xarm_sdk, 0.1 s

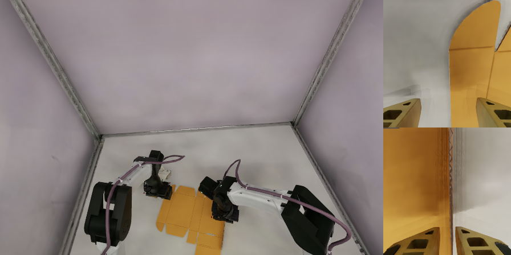R 230 -63 31, -5 -6 -100, -29 -95 7, 12. L 348 197 26, -7 -13 -99, -31 -94 14, 45. Camera -41 63 884, 68 -2 -73, -7 -100 -3
right.set_servo_cartesian([230.0, -63.0, 31.1, 175.8, 1.5, -17.2])
right.set_gripper_position(108)
left.set_servo_cartesian([347.6, 197.3, 25.7, 171.7, 1.3, -18.3])
left.set_gripper_position(414)

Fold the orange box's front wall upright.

right.set_servo_cartesian([238.4, -51.5, 33.2, 178.8, 0.4, -17.8])
right.set_gripper_position(150)
left.set_servo_cartesian([349.4, 197.3, 29.5, 171.9, 0.4, -18.1])
left.set_gripper_position(403)
